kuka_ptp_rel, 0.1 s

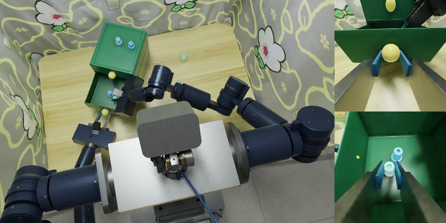R joints 150 -114 -143 -59 35 70 2, 361 171 123, 32 56 -76, 87 -50 0, 18. L joints 125 92 86 104 -95 -29 -75, 303 229 114, 86 -42 -29, -44 -90 -1, 31. Camera -36 22 1227, 25 -5 -97, -21 -98 0

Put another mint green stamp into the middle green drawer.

R: GRIP(41.7)
L: GRIP(0.0)
